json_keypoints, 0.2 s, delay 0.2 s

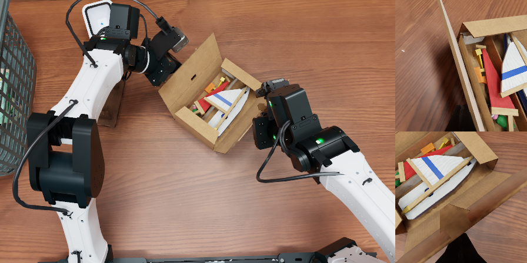R 315 -121 138, 53 18 -83, 22 -97 -7, 0. L 466 70 115, 23 -67 -71, -83 -52 21, 0. Camera 31 32 901, 32 -1 -95, -3 -100 0
{"right": {"points": [250.5, -143.0, 237.5, 312.3, -111.2, 139.2, 316.7, -130.7, 137.7]}, "left": {"points": [437.7, 149.7, 199.9, 457.6, 64.6, 117.0, 474.2, 75.0, 112.8]}}

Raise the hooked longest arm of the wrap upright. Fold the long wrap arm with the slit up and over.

{"right": {"points": [290.7, -96.3, 257.0, 356.0, -65.9, 160.5, 359.8, -85.5, 159.0]}, "left": {"points": [387.1, 103.9, 200.0, 406.0, 13.9, 122.2, 422.5, 24.0, 117.1]}}
